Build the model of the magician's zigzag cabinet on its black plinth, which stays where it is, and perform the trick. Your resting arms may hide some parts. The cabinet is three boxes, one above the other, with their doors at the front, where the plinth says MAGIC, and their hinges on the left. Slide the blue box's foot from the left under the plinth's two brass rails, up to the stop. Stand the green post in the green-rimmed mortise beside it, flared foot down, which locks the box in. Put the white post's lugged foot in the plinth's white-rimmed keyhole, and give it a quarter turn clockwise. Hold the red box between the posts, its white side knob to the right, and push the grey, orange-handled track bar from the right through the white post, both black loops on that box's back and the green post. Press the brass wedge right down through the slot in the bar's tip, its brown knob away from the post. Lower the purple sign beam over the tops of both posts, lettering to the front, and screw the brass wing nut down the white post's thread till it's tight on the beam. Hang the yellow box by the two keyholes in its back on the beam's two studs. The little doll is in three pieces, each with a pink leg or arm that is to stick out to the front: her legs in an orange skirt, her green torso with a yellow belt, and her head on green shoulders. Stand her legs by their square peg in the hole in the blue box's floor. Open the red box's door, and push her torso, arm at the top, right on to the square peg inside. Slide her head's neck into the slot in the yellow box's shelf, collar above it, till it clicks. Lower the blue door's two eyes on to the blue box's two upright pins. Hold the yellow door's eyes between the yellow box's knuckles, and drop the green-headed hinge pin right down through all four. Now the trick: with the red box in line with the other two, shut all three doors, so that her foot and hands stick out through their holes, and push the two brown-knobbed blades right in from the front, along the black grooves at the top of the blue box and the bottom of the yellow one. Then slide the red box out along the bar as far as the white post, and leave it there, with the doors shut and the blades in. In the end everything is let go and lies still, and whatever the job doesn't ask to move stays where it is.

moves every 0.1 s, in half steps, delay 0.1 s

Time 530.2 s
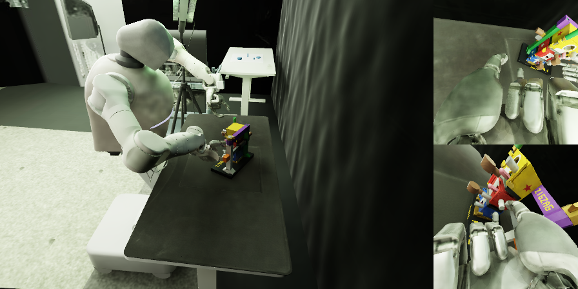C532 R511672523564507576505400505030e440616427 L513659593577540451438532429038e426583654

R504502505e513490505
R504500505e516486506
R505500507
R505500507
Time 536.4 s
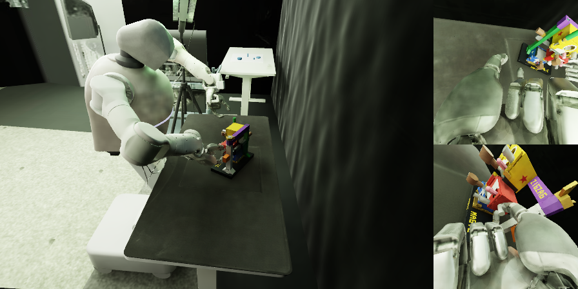C532 R508673516565507576505400505013e442607424 L513659593577540451438532429038e426583654

R495500493
R495500493
R496500495
R496502495
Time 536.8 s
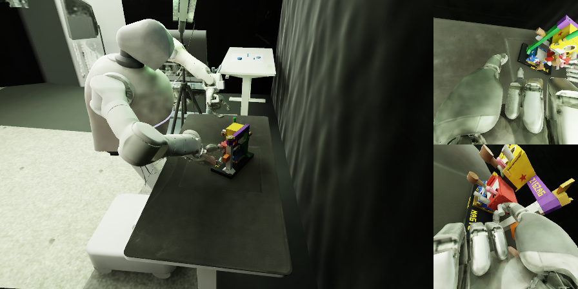C532 R507673514565507576505400505013e441607423 L513659593577540451438532429038e426583654

R495502493
R495500493
R495500493
R495502493
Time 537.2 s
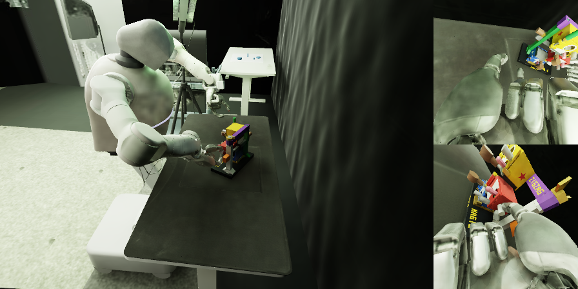C532 R507673513565507576505400505012e440606422 L513659593577540451438532429038e426583654

R495502493
R495500493
R495500493
R495500493
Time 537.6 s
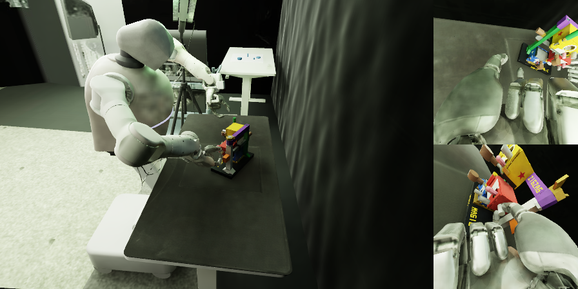C532 R506673512565507576505400505012e439606421 L513659593577540451438532429038e426583654

R496502495
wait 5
R502500499
R502500499500500500519
R500500500500500500519
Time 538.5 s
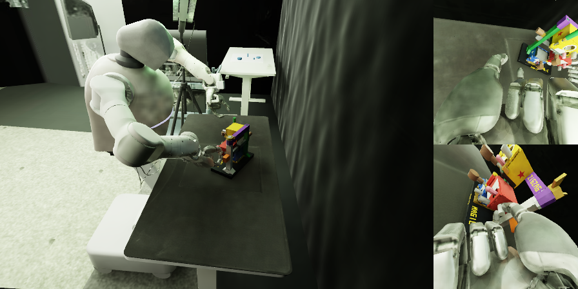C532 R505673511564507576505400505013e438606421 L513659593577540451438532429038e426583654

R500500500500500500513
hold
hold
hold
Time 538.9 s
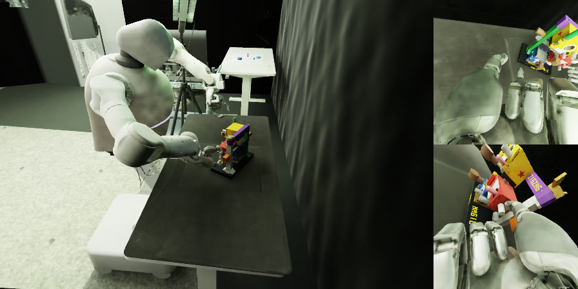C532 R505673511564507576505400505026e438606421 L513659593577540451438532429038e426583654

hold
R496498495
R492498491
R491500489
R493498490
R494498492
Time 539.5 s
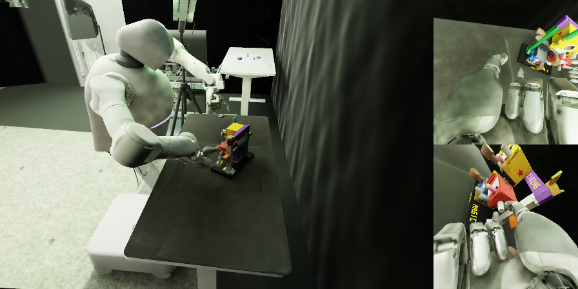C532 R504673509565507576505400505026e436605419 L513659593577540451438532429038e426583654

R494500492
R495500493
R496498495
R494498496
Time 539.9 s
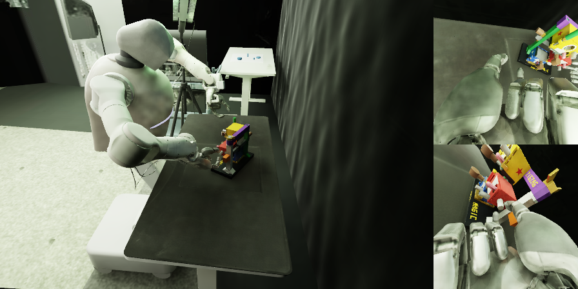C532 R503673507565507576505400505026e435604418 L513659593577540451438532429038e426583654

R493498494
R495498493
R496500495
R496500495
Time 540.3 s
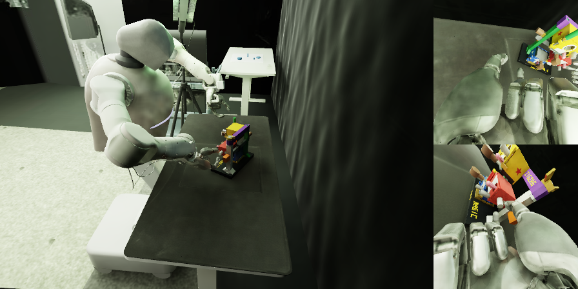C532 R501673506565507576505400505026e433604417 L513659593577540451438532429038e426583654

R496498495
R496498495
R496500495
R496500495
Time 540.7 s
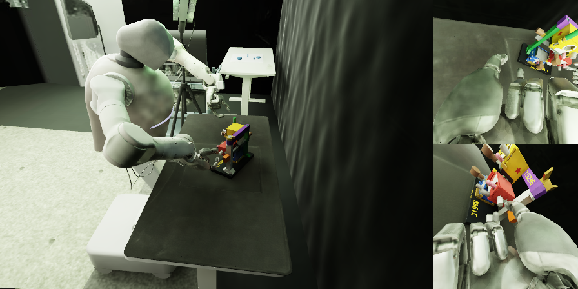C532 R501672505565507576505400505026e432603416 L513659593577540451438532429038e426583654

R496498495
hold
hold
hold
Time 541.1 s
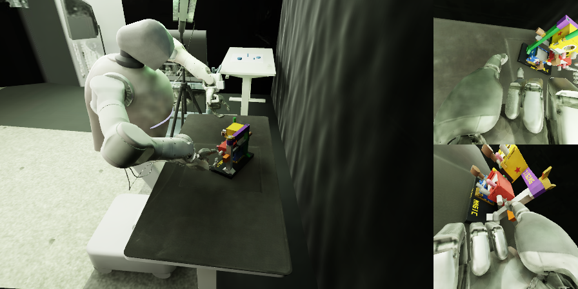C532 R500672504565507576505400505026e431603416 L513659593577540451438532429038e426583654

hold
hold
hold
hold
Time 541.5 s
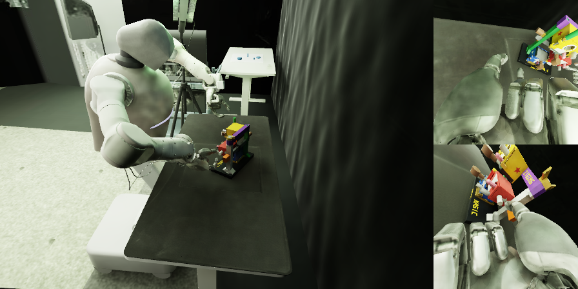C532 R500672504565507576505400505026e431603416 L513659593577540451438532429038e426583654

hold
hold
hold
hold
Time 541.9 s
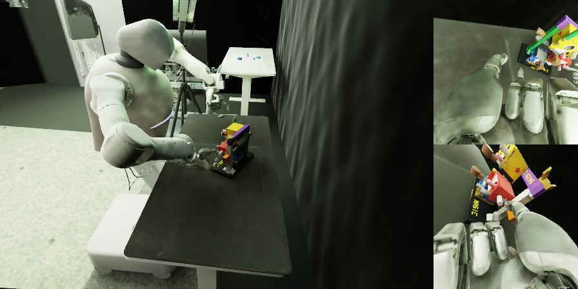C532 R500672504564507576505400505026e431603416 L513659593577540451438532429038e426583654

hold
hold
hold
